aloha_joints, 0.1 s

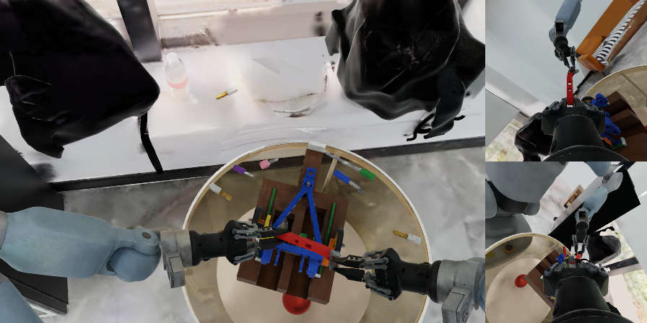R joints -139 -20 102 109 29 36 -46, 370 -74 316, -8 84 -53, 57 48 67, 18. L joints -46 -23 120 -124 -9 -16 -33, 398 39 271, 53 -84 -12, -57 -25 -78, 19. Camera 129 17 1232, 37 15 -92, 39 -92 0
[-0.797, -0.410, 2.099, -2.166, -0.155, -0.283, -0.576, 0.18, -2.428, -0.343, 1.781, 1.904, 0.513, 0.620, -0.796, 0.17]

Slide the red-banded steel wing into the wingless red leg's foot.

[-0.797, -0.410, 2.099, -2.166, -0.155, -0.283, -0.576, 0.00, -2.430, -0.349, 1.781, 1.895, 0.510, 0.621, -0.795, 0.00]
